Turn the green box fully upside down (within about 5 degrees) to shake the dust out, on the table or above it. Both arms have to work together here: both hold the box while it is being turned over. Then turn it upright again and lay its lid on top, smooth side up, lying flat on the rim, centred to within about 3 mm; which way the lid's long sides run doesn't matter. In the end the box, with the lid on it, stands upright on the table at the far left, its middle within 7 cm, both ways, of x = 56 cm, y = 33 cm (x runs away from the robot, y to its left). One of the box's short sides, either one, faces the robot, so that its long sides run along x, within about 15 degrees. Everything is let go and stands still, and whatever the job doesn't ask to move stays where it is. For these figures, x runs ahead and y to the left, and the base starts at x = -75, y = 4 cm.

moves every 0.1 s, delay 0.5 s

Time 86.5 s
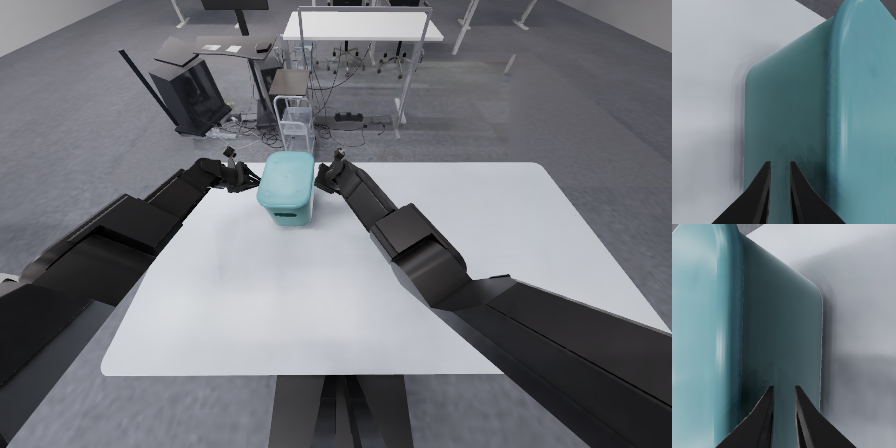C560 R487627364442570542577564500018e555590280 L431625366557570543578437498016e398568272

R512506499 L495508492
R512507499 L495508492
R510506500 L495508492
R506503500 L495508492
R503501500 L496507494
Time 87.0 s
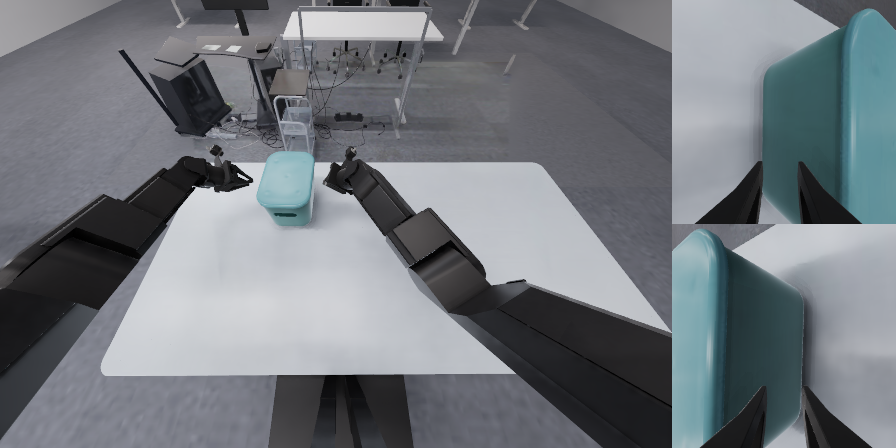C560 R493624363443570543578563502024e563591278 L426624365557570543578438499023e395566270

L499503497
hold
hold
hold
hold
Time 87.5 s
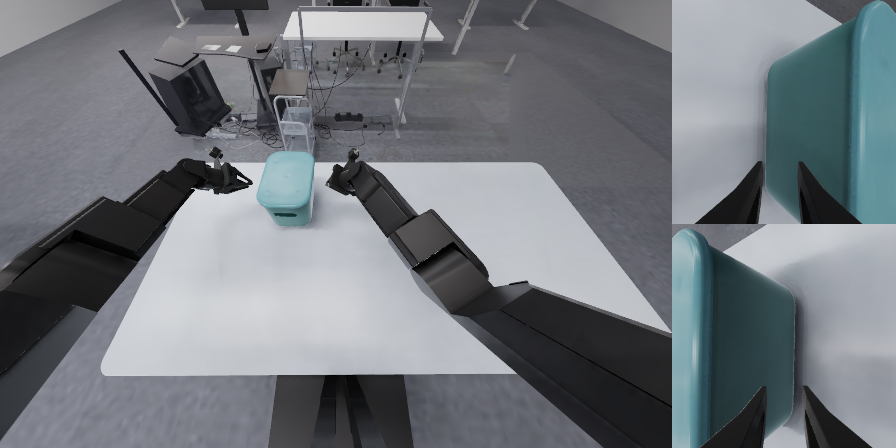C560 R495626362444571543579562501024e564591277 L425626363556571542579438500023e394566269

hold
hold
hold
hold
hold
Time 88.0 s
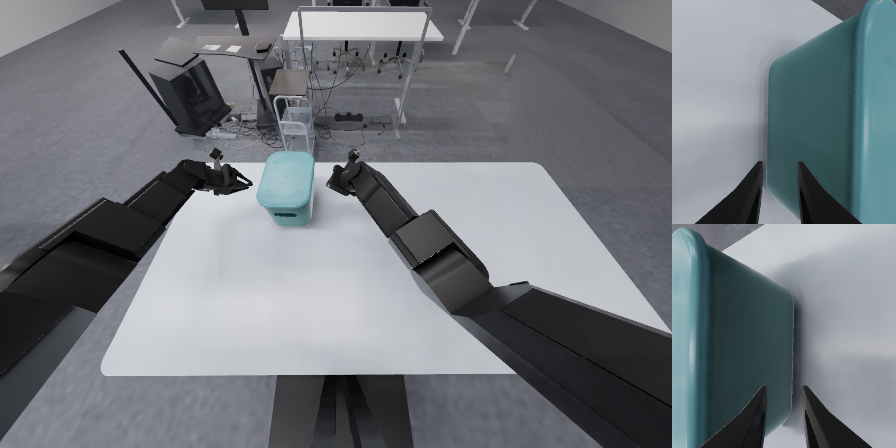C560 R495626362444571543579562501024e564591277 L426626363556571542579438499023e394567269

hold
hold
hold
hold
hold
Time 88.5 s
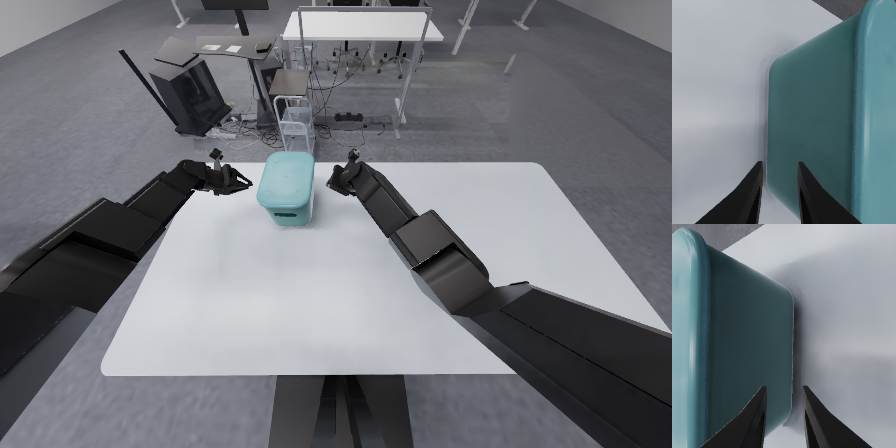C560 R495626362444571543579562501024e564591277 L426626363556571542579438499023e394567269

hold
hold
hold
hold
hold
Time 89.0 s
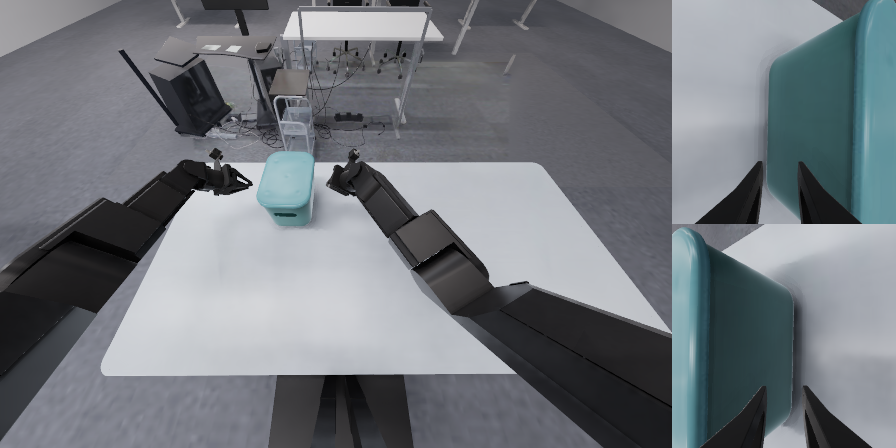C560 R495626362444571543579562501024e564591277 L426626363556571542579438499023e394567269

done
